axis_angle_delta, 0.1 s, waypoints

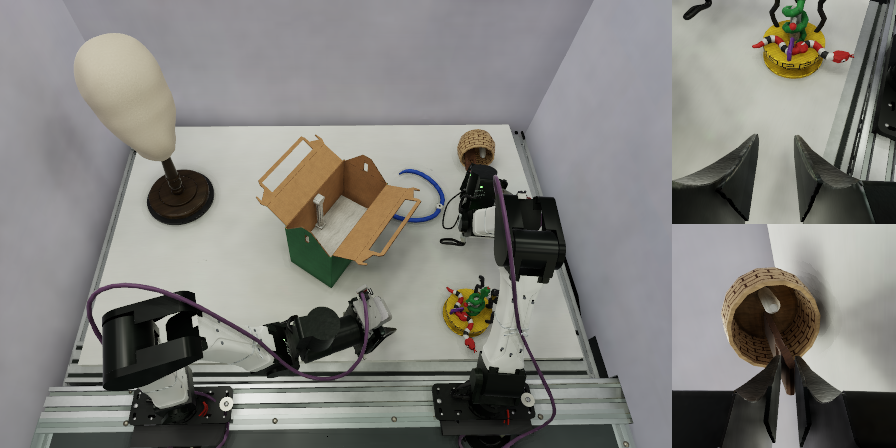R 568 -384 59, 82 -45 -35, -31 17 -94, 12. L 136 -113 109, 37 -90 -21, -93 -38 -1, 30. Camera -154 3 952, 53 -1 -85, -1 -100 1

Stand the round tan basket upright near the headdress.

right position: -1.3 0.4 0.4; rotation: 0.07 0.96 0.28 4.7; gripper: 0.0
left position: 0.1 0.0 -0.1; rotation: -0.52 -0.10 0.85 0.3; gripper: 3.0
